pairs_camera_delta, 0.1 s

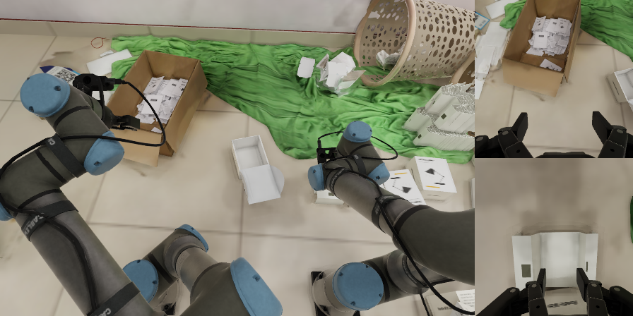R 369 85 1094, 0 52 85, 5 -85 52, 45. L -332 -86 787, 2 6 100, 100 -1 -1, 88. Camera 1048, 0 -53 -85

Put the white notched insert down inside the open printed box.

R: position x=+0 y=+6 z=+8 rotation rx=+0.0 ry=+0.1 rz=+0.2 grip=-6
